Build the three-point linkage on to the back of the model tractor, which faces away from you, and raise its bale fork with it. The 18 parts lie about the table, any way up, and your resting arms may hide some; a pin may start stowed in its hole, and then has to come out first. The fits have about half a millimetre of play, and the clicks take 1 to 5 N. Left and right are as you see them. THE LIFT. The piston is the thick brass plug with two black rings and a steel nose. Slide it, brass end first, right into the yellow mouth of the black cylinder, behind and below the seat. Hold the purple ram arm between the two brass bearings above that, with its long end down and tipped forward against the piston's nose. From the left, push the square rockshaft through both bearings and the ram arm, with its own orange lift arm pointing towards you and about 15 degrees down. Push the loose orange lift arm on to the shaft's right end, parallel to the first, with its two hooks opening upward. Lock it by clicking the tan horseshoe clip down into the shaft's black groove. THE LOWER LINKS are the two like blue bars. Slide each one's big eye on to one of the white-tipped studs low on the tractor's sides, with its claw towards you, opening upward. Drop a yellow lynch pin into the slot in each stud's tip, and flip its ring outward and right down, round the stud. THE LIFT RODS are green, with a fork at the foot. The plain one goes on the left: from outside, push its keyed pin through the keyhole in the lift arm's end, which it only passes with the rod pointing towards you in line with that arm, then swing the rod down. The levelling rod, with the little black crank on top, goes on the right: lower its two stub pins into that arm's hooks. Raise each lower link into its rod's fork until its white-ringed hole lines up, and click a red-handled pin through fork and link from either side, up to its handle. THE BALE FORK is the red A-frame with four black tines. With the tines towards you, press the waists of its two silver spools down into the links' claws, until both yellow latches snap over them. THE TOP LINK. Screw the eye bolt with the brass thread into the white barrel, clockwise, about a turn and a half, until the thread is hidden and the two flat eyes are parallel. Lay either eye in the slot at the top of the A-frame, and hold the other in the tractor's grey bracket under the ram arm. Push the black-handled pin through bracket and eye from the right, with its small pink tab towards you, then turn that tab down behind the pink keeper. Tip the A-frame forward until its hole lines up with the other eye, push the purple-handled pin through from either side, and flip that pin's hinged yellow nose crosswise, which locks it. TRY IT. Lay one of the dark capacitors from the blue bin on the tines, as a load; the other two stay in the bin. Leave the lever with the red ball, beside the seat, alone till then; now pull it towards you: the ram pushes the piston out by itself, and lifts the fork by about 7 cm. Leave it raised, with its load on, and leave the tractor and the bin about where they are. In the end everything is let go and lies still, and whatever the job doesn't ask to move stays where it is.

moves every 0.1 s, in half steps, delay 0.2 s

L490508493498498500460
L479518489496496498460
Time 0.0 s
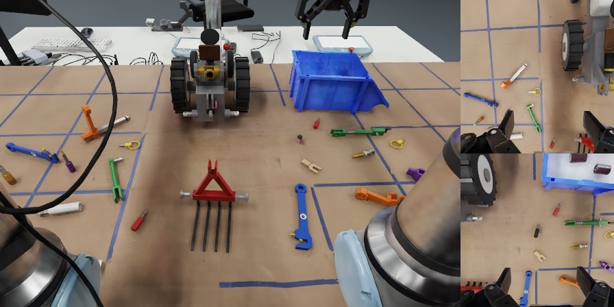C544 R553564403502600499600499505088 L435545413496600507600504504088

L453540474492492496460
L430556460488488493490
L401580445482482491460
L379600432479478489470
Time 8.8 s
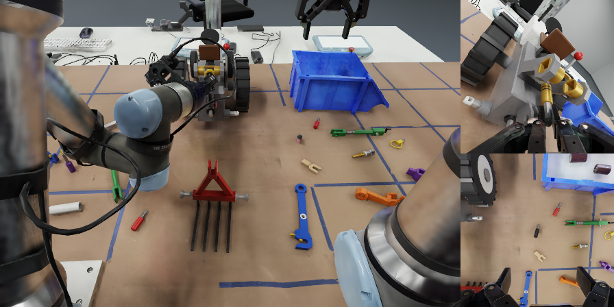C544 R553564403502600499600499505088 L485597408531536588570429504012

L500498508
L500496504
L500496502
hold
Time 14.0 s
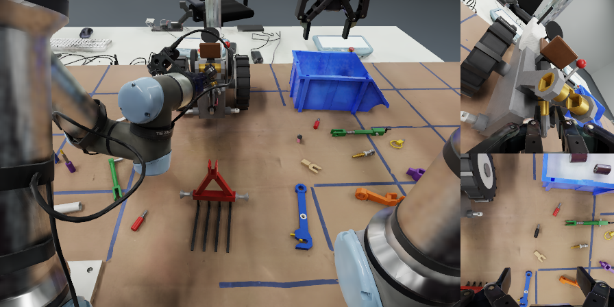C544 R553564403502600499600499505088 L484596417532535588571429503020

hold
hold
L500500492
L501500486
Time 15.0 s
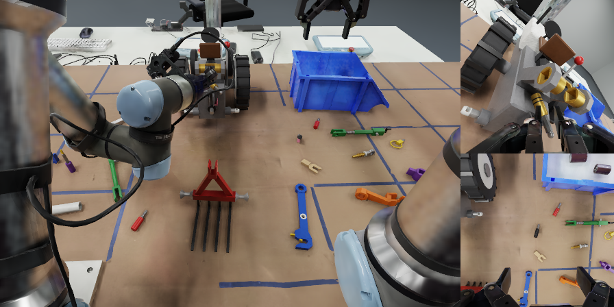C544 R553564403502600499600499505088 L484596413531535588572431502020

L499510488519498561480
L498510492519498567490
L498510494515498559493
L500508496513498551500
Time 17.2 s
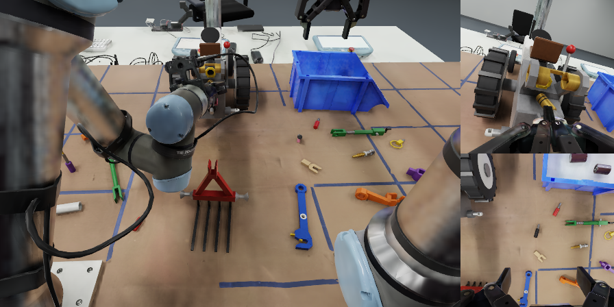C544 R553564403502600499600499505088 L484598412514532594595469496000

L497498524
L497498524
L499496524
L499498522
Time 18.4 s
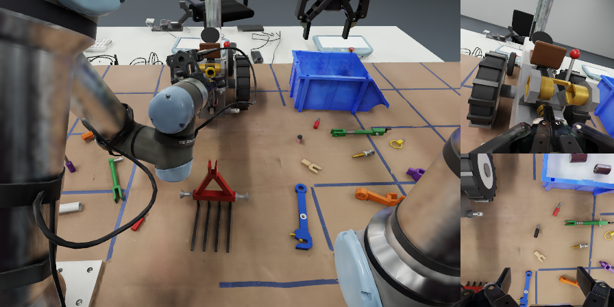C544 R553564403502600499600499505088 L484597418514532594595469496000

hold
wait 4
R492506500504500504460 L498498492
R482512501508500508460 L499496482
R460526502517502521460 L498494464498500502500
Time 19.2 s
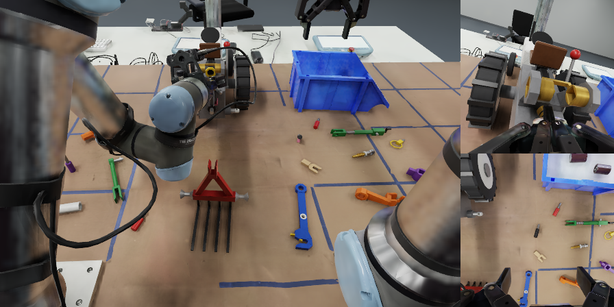C544 R553564403502600499600499505088 L484597419514532594595469496000

R442536503526504531490 L495488446498502504500
R418552504538504544460 L478486429491516514500
R400564505547506555460 L458486418485528521500
R384572504553506563471 L428486426476552535526
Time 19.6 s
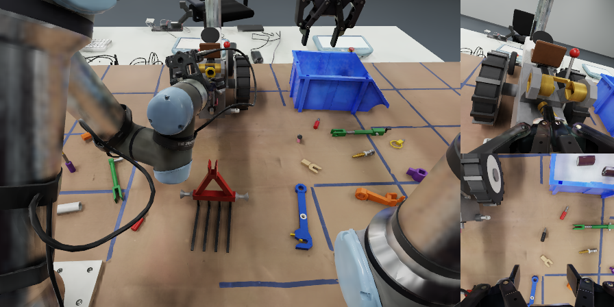C544 R549567404494600505600505505059 L483597416514533593595470496000

R376576504557506569474 L401486437470570546526
R372578501558506571477 L382486468467590554526
R370578501558506573487 L368484491465604556526
R370576499558504573500 L363480521469616552513
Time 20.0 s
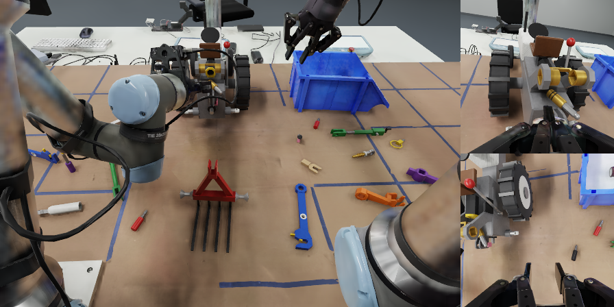C544 R536576405471592526596529506030 L475595408525544586597483481007

R370576495558504573500 L364476543474618545500
R402558493543502556500 L390472542480596531500
R404556491541502554500 L385468554485602525500
R425542488532500544500 L410470543489582515500
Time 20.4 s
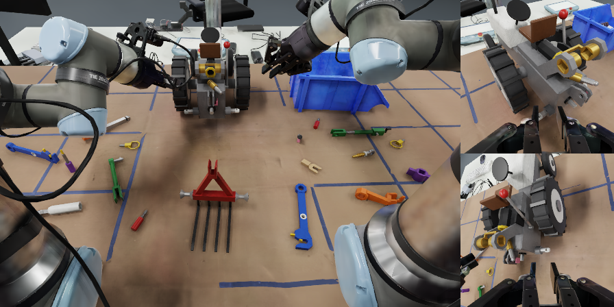C544 R521585407447571546584553513022 L461595409544564563583499444026

R418546490534500546500 L401468553489592515500
R435536489526500537500 L426474540493570510500
R430540492528500539500 L413476552494584508500
R426544492530500542500 L399476559494596504500
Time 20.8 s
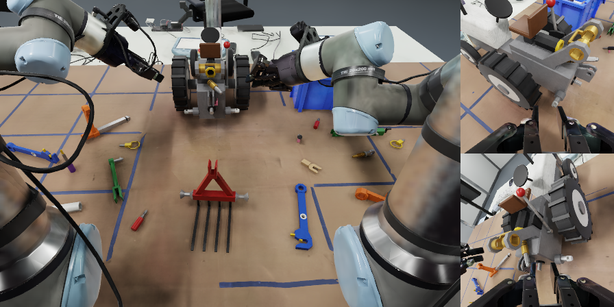C544 R511591406435551557572566522022 L448593416557572539556501417026

R434540493528500537500 L391476564494604502500
R442536493524500533500 L388474566494608498500
R458526494517500523500 L405478553494592494500
R474518495511500515500 L424480542496574492500
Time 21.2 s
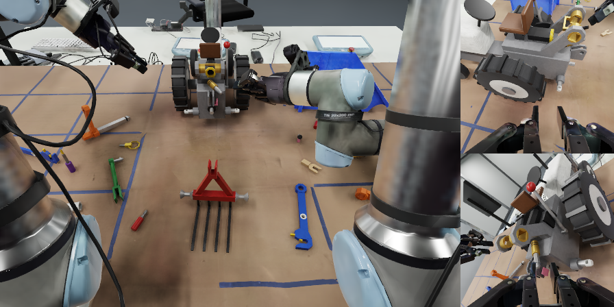C544 R503596406429533562560574530022 L437591423564575514522499402026

R484510495506500508500 L451486525496550494500
R492506498 L469492514498530496500
R496502500 L484496507498516498500
L492498504500508498500
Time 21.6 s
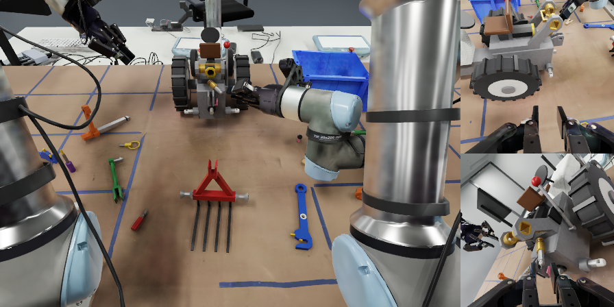C544 R499598406427524564554576534022 L427588429567574490489497401026

L496498502
hold
hold
hold
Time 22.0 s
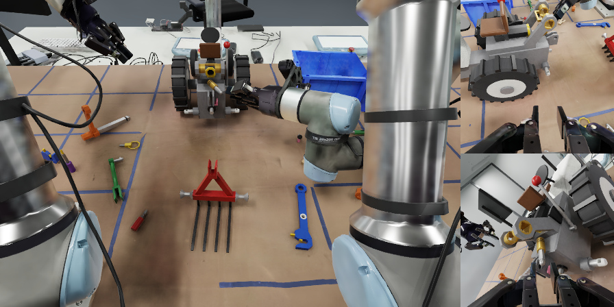C544 R498598406426523564554577535022 L426588429567573487484497401026

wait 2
R494502506502502500500
R485504511504504498500
R475508521506506498500
R466512528506506498500
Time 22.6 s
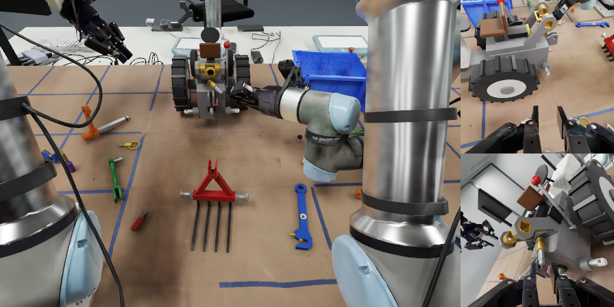C544 R498599406427523564554577535022 L425588429567573487483497401026

R462514532506506500500
R462514534
R466510528
R473508525
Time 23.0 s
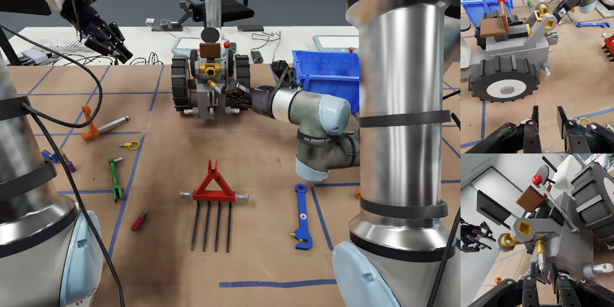C544 R495600409428522566555575535022 L425588429567573487484497401026

R481506515
R488506509
R494504506500500500478
R498502502500500500478
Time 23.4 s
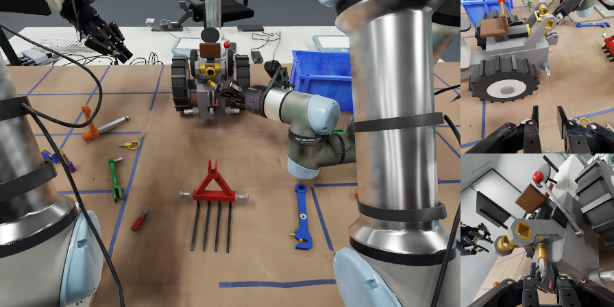C544 R491601412429521567555575535022 L425588429567573487484497401026

R500502500500500500478
hold
R500502500500500500485
R500502500500500500489
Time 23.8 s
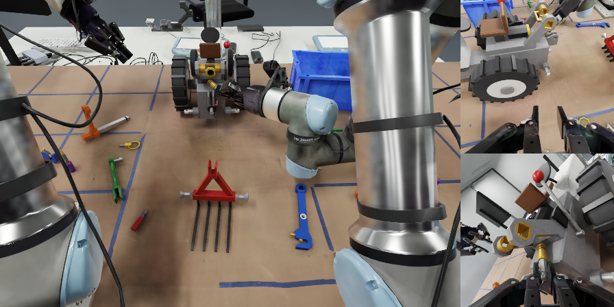C544 R491601412429521567555575535014 L425588429567573487484497401026

R500502500498500500489
R500502500498500500489
R500496500
R500488498
R498480498500502498490
R498470496502506498490
R494470496504516494490
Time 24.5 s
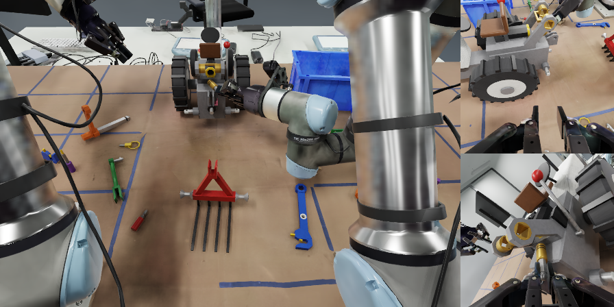C544 R491601412429521567556575535012 L425588429567573487484497401026

R492472496504524492490
R490478495505532488490
R488482495505538486490
R486484495505540486490
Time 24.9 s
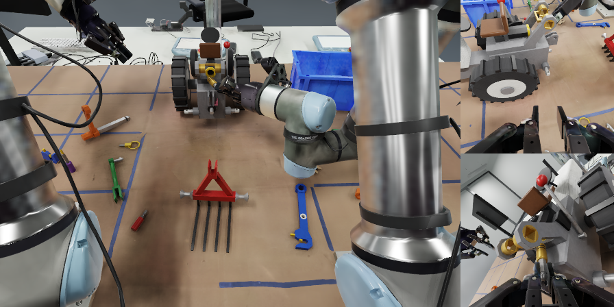C544 R490598412433522571559574532012 L425588429567573487483497401026

R486486495505542484490
R486486499505540486490
R486486503505540486490
R486488505505540486490
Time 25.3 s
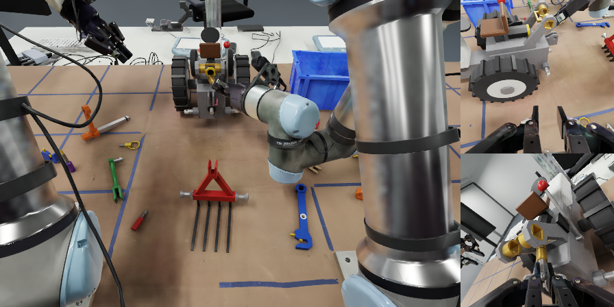C544 R489597412447525581568570523012 L425588429567573487483497401026

R486488507505540486490
R488490507505534488490
R488492505505530490490
R492496504502520492490
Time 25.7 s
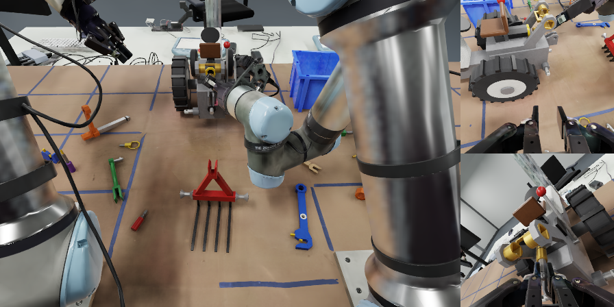C544 R487596412463526589575565512012 L425588429567573487483497401026

R494496502502512496490
R498496502500506498490
R498498500
hold
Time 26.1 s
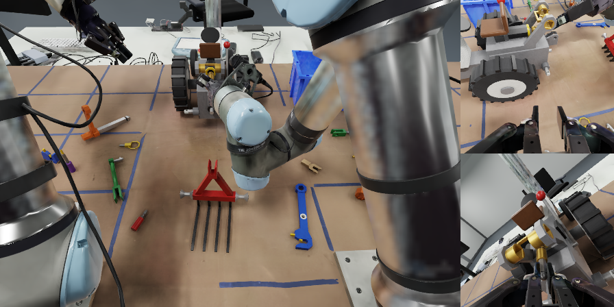C544 R486596413473526593578562506012 L425588429567573487483497401026

hold
hold
R500496500
R500496500
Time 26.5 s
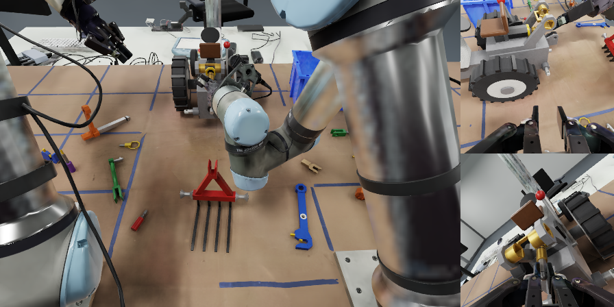C544 R486596413473527593578562505012 L425588429567573487483497401026

R500494502
R500496504
R500496506502502500490
R500498508
R500498508
R500502506
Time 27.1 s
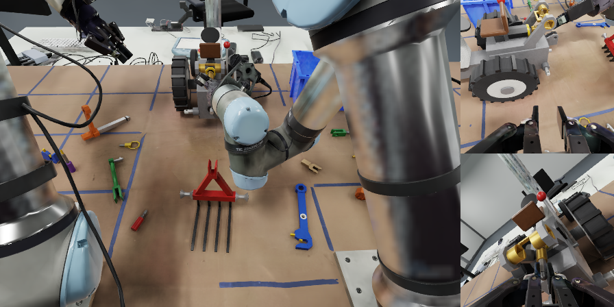C544 R485595413474526593578562505012 L425588429567573487483497401026

R500504506
R500506506
R500506506
R500506508
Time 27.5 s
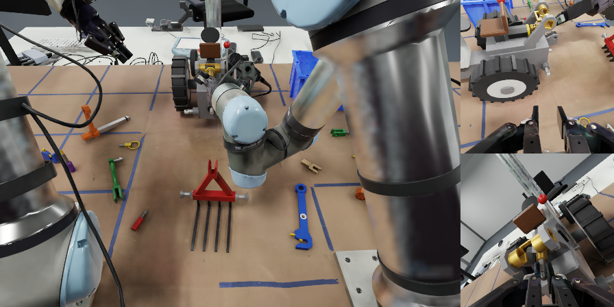C544 R485594414474525593578562505012 L425588429567573487483497401026

R502508508
R502508508
R502508508
R502508508
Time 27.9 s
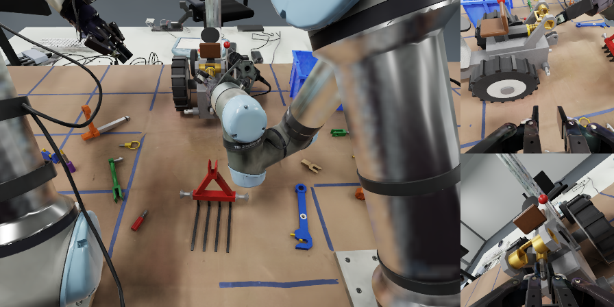C544 R485594415474525593578562505012 L425588429567573487483497401026

R500500500
hold
hold
R500500496
R500500496
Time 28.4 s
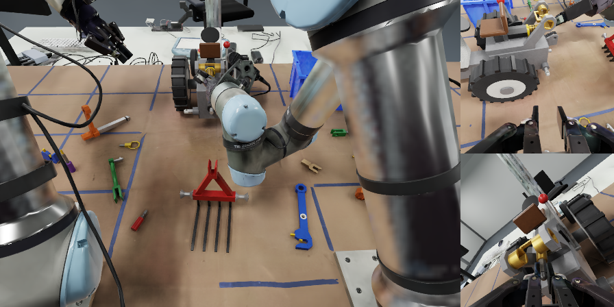C544 R485595415474526593578562505012 L425588429567573487484497401026

R500500496
hold
hold
hold
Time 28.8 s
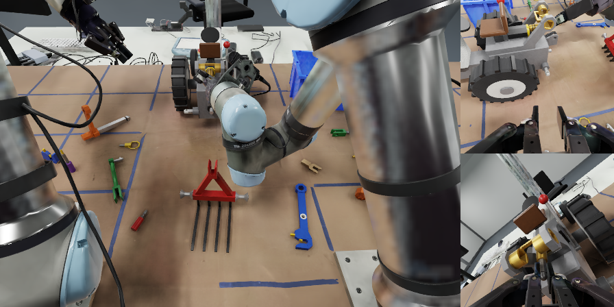C544 R485594415474526593578562505012 L425588429567573487484497401026

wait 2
R500504500
R502506498
R502510498498498500490
R502512496
R502512498
R502510500
R502508500
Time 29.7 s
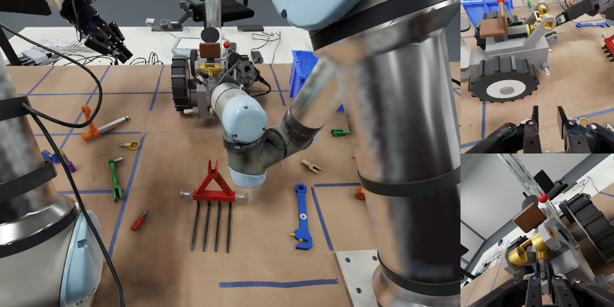C544 R485595414474526593578562505012 L425588429567573487484497401026

R502506502
R502506502
R502504502
hold
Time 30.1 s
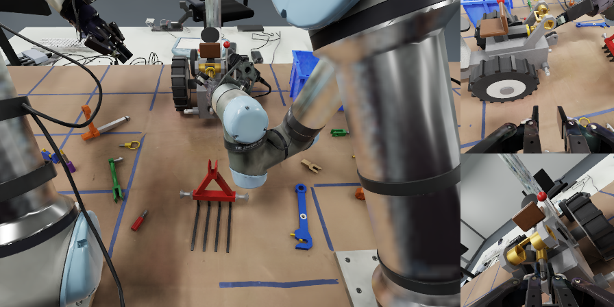C544 R485595414473526593578562505012 L425588429567573487484497401026

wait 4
R500498502
R500498504
hold
R500500504
R498498506
R498500504
R498500506
R500500506
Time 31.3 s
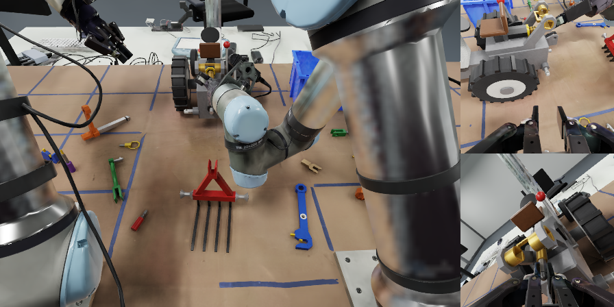C544 R485596415473527593578562505012 L425588429567573487484497401026

R500500506
R500500506
R500500506
R500502506
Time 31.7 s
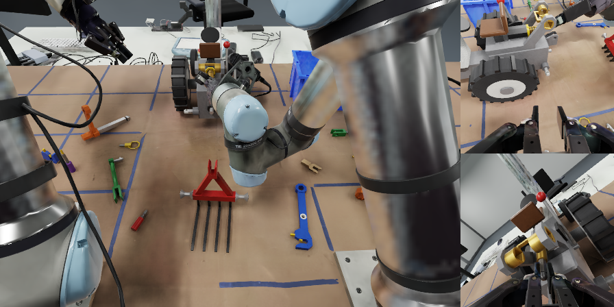C544 R485596415473527593578562505012 L425588429567573487484497401026

R500502506
R500500504
hold
hold
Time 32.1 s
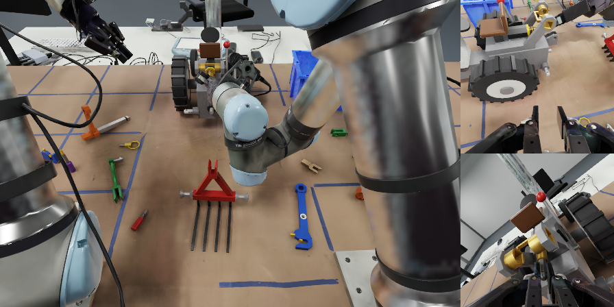C544 R485596416473527593578562505012 L425588429567573487484497401026

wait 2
R500500504
R500500504
R500500506
R500500506
R500500506
R500500506
R500500506
